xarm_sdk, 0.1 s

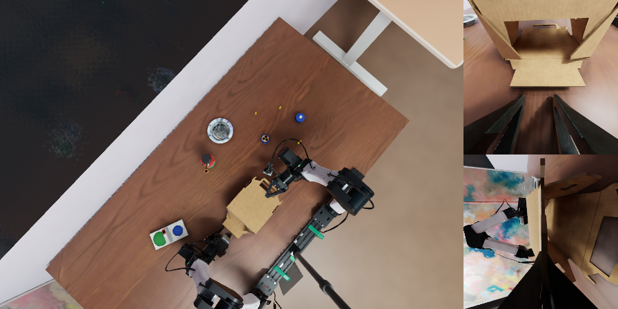R 250 -100 92, 10 96 -27, -1 -27 -96, 3. L 274 147 13, 0 -85 -52, -100 2 -3, 41. Camera 358 -5 1345, 10 -9 -99, -75 -66 -1
right.set_servo_cartesian([250.1, -100.4, 92.1, -105.5, -1.0, -5.9])
right.set_gripper_position(29)
left.set_servo_cartesian([274.1, 147.1, 12.8, -176.4, -58.4, -94.1])
left.set_gripper_position(369)

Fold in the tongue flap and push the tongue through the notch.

right.set_gripper_position(0)
left.set_servo_cartesian([265.1, 135.6, 13.2, -179.1, -57.7, -92.6])
left.set_gripper_position(361)
